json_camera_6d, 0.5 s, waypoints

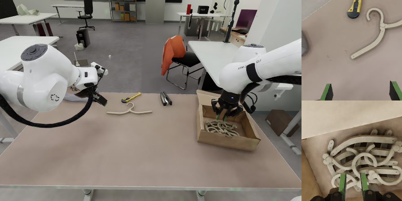R 341 83 724, -4 79 61, 93 25 -27, 20. L -243 1 698, 17 37 91, 86 41 -32, 82. Camera 577, 3 -80 -60
{"right": {"position": [0.341, 0.083, 0.724], "rotation": [0.364, -0.559, 0.745, 0.931, 0.249, -0.268], "gripper": 0.020}, "left": {"position": [-0.243, 0.001, 0.698], "rotation": [0.490, -0.835, 0.250, 0.856, 0.406, -0.322], "gripper": 0.082}}

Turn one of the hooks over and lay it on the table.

{"right": {"position": [0.341, 0.115, 0.748], "rotation": [0.364, -0.557, 0.746, 0.931, 0.246, -0.270], "gripper": 0.020}, "left": {"position": [-0.243, 0.001, 0.698], "rotation": [0.490, -0.835, 0.250, 0.856, 0.406, -0.322], "gripper": 0.082}}
